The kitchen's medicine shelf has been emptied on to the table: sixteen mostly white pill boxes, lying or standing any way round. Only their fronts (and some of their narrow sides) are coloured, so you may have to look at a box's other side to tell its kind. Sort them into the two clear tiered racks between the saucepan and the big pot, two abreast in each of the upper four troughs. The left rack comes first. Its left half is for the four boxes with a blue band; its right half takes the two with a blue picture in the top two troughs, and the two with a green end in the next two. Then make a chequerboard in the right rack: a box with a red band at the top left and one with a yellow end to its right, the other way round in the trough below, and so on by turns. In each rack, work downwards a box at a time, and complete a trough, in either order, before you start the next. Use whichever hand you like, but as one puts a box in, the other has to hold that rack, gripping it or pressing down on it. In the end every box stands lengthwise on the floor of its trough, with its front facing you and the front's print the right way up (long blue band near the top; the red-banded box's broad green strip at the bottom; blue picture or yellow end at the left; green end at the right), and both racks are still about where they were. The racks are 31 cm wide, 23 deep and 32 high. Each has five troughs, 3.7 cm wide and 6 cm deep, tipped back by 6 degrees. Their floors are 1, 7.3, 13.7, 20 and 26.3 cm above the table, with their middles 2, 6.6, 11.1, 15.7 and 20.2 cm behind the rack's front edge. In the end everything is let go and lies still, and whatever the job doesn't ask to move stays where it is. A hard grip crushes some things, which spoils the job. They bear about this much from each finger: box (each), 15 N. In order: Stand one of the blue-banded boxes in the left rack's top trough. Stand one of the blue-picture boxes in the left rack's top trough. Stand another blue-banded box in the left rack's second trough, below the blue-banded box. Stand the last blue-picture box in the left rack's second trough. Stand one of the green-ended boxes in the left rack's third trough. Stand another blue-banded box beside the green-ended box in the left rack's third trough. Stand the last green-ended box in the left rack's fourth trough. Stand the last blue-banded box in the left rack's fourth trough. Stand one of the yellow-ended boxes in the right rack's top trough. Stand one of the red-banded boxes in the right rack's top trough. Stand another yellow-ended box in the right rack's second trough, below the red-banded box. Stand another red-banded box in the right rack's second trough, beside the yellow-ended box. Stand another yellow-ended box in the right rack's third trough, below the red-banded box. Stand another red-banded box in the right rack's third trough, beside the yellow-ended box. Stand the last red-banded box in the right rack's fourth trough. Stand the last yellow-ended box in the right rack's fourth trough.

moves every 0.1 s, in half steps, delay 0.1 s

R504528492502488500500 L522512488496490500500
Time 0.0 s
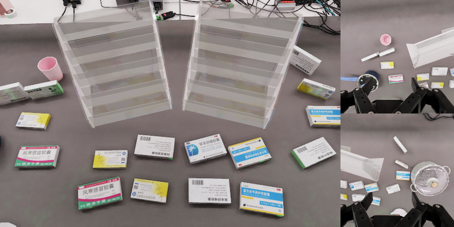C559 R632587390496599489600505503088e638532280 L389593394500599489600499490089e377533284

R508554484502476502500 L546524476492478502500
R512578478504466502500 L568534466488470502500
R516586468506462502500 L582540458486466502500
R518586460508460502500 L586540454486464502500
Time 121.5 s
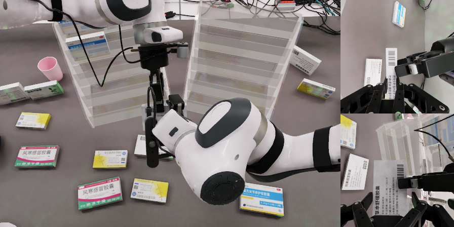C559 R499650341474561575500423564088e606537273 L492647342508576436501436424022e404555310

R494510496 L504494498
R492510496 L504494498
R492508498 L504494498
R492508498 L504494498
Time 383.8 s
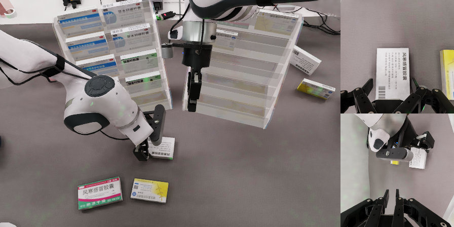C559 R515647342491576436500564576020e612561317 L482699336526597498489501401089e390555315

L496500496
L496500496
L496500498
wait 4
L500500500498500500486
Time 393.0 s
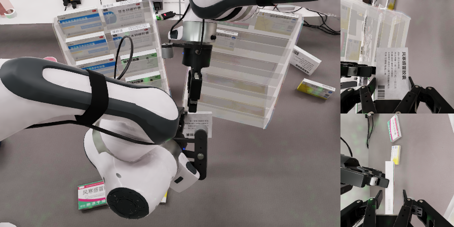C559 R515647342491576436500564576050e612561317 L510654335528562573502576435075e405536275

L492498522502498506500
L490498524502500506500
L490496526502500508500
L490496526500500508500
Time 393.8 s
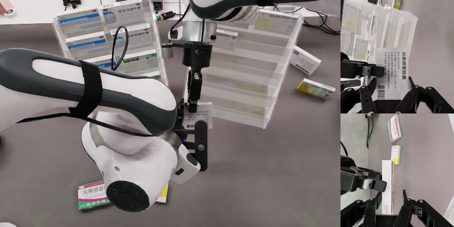C559 R515647342491576436500564576050e612561317 L510650339528560575504578437075e404535274

L492516508496502510500
L492516508496502510500
L492516508496502510500
L494516506496500508500
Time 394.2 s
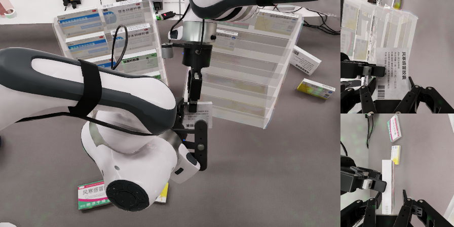C559 R515647342491576436500564576050e612561317 L510650340527560575502578437075e403535275

L496516502496500506500
L500514498
L504512494
L504510494
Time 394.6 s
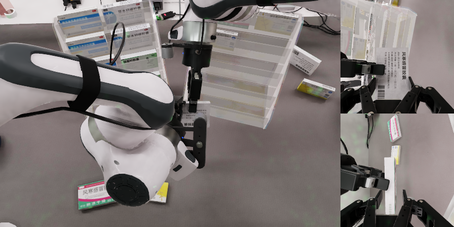C559 R515647342491576436500564576050e612561317 L509651340526562574500577436075e403535275

L504508498
L504504502
L502502504
hold
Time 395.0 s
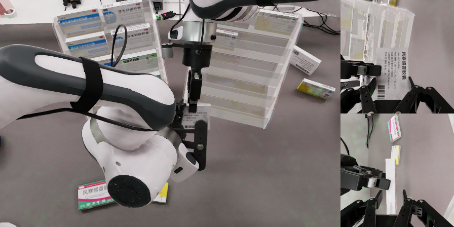C559 R515647342491576436500564576050e612561317 L509652340526562574499576436075e404536276

hold
hold
hold
hold
R500500500500500500468
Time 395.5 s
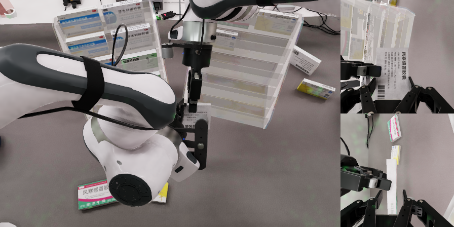C559 R515647342491576436500564576050e612561317 L509652340526563574499576435075e404536276

R500500500500500500468
R500500500500500500469
R500500500500500500484
hold
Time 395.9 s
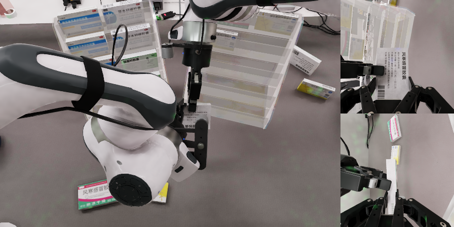C559 R515647342491576436500564576018e612561317 L509652340526563574499576435075e404536276

hold
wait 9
L500498500500500500514
L500498500500500500514
L500498500500500500513
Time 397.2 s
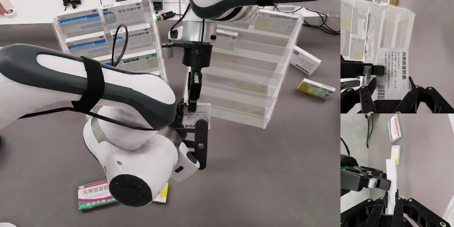C559 R515647342491576436500564576018e612561317 L509652340525562574500577436089e404536276

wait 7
L496490488
L492482478
R506506516502506494500 L488474468
R512514532504512488500 L482470462
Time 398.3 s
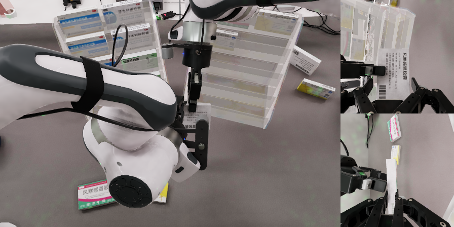C559 R515648342491576436500564577018e613561317 L510651339526562574500577436088e403535275

R522504540506522478500 L478476468
R526490542508532470500 L478484478
R526472540510536466500 L480494486
R528460536512538462500 L482502492
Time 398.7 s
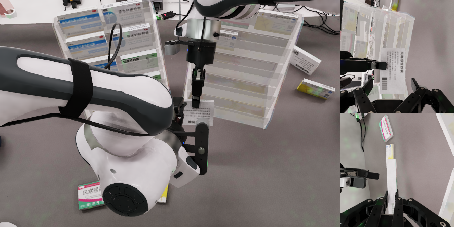C559 R519648347491578439518562577018e613559316 L509647336527561574500577437088e401534272

R532452534512540462500 L482514504492508512500
R534452530510540462500 L484524518486518518500
R538452528510540462500 L490536540482526522500
R540456528508542462500 L492546562480528522500
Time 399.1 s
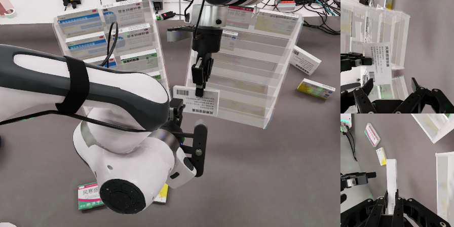C559 R523641353492583445543552573018e614555312 L507650336526566570489574434088e400534273

R540458526508542462500 L498556572478528522500
R540458526508542464500 L510568574478530522500
R538456526510542464500 L520576574476532522500
R538456526510542464500 L526582572476534520500
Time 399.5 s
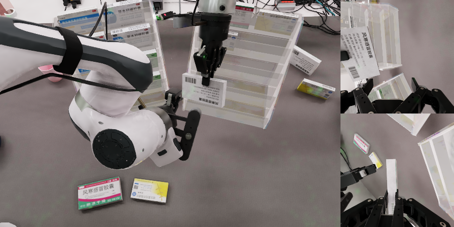C559 R527634357493587451566541563018e615551308 L504655346526576560469565431088e401536280

R538456526510544464500 L530584574476534518500
R538456528510544466500 L530584574476534516500
R538456530510546468500 L528584572478536514500
R540458530510546468500 L528584570478536512500
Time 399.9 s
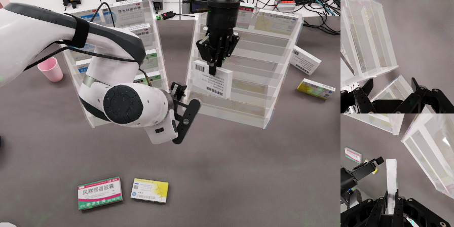C559 R532628361495590457584527547018e616547304 L505665356526585547450553432088e403542292

R542460530510546468500 L528586564478536510500
R542460530510546468500 L530586562478536508500
R540464530512546470500 L530584552476536506500
R538466530512546472500 L528584546476536506500
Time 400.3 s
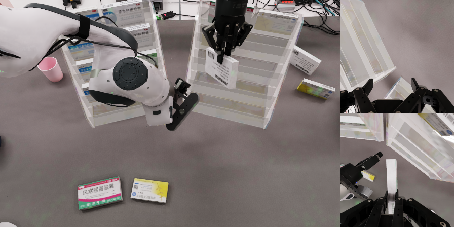C559 R538622366497593463595513527018e617545301 L505675365526591533433542439088e403551305

R534472526512548472500 L524574532480530504500
R532476524512548472500 L524566522484522502500
R530480522512548474500 L522546512488512500500
R530482522512548474500 L518528508492506500500
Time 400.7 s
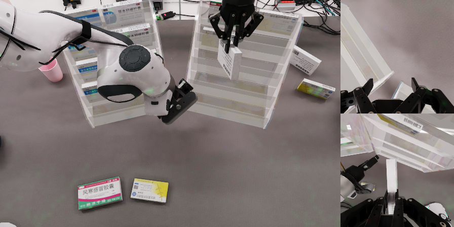C559 R542617370499595470600502503018e617543298 L507685368528594522424535446088e401559314

R530484522512550476500 L514514506
R530486524514550476500 L510506508
R532490524514550478500 L506506508
R530492524516550480500 L504508510
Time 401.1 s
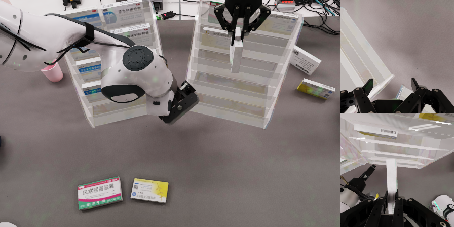C559 R545614372501597474598494481018e618542297 L508685368528594521423535447088e401561316

R532494524516552480500 L502508508
R532496524518552480500 L504510506
R534498524518552482500 L504508502
R532498524518552482500 L504506500
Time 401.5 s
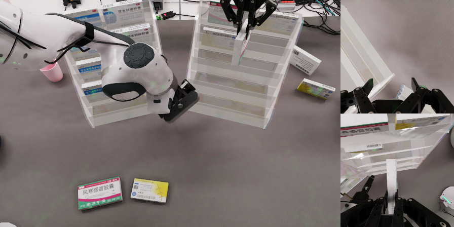C559 R550612377503598482588488453018e619540294 L508686369528594520423534446088e401562318

R534500522518552484500
R534502522518552484500
R534504522518552486500 L498496498
R534504522518552486500 L498496500
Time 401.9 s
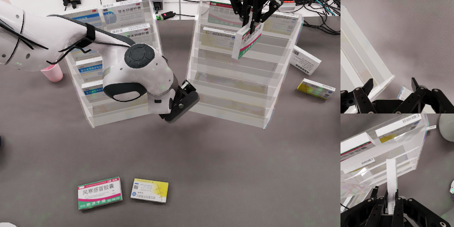C559 R553611380504599488574488434018e620539292 L509687369528594519423534446088e401564318

R534506522518552486500 L496496500
R534506524518552488500 L496496500
R534506524518552490500 L496496500
R534506524520552490500 L496496500
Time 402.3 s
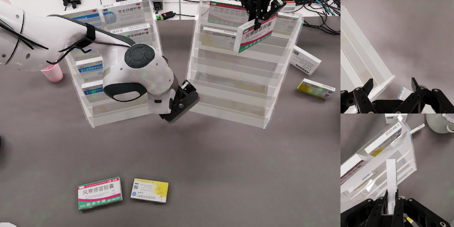C559 R558611385506600495551493414018e621537289 L509687369529594519423534446088e401564318

R534508522520552490500 L496496500
R532508522520552492500 L496496500
R532508522520552492500 L496496500
R532510522520552494500 L496496500
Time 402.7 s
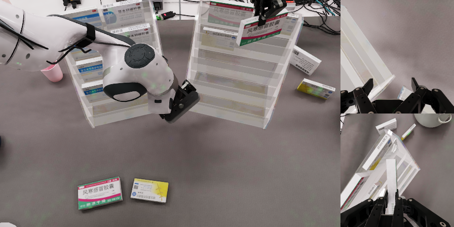C559 R562611389508600502526500403018e622536287 L509687369528594519423534446088e401563318

R532510522520552494500 L496498500
R530512522520552496500 L496500498
R522510514514536496500 L496500498
R520512514514532496500 L496502496
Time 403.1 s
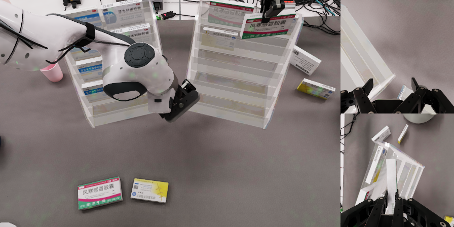C559 R566612393510599509502508400018e623535285 L509686369528594520423534446088e401563318

R518512514514532496500 L496502496
R516514514514532496500 L498502498
R512512508510524496500
R510512508510522498500
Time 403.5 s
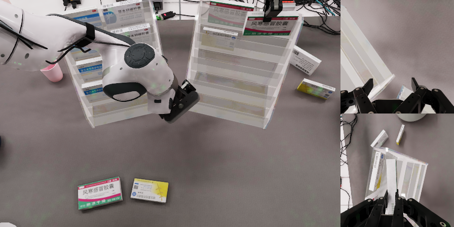C559 R568613395511599512488514402018e624535284 L508686369528594519423534446088e401563318

R510514508510524498500
R512516510512526498500
R512516510512526498500
R508514506508518496500
